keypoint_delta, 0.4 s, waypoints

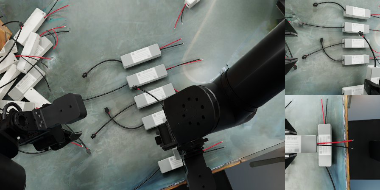R 77 887 82, 0 100 1, -95 0 -31, 31. L -161 862 104, 40 90 15, 34 1 -94, 38. Camera 975, 0 98 20, 100 0 0

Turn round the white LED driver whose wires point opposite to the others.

R501501502464500497534500498 L474502470501499495498500503
